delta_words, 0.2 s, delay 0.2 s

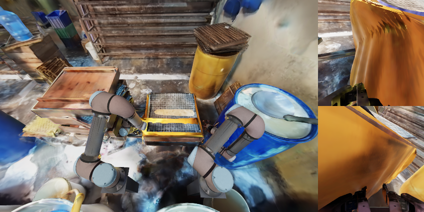R 433 1156 681, -43 44 79, 63 -47 61, 36. L -214 1170 690, 43 62 66, 88 -11 -46, 36. Camera 1724, -2 78 62, 100 2 0

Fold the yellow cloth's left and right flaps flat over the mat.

R right 22 up 24 away 2 tipnear 4 cw 10 tipright 1 close 1 L left 17 up 28 away 5 tipaway 12 cw 3 tipleft 21 open 1
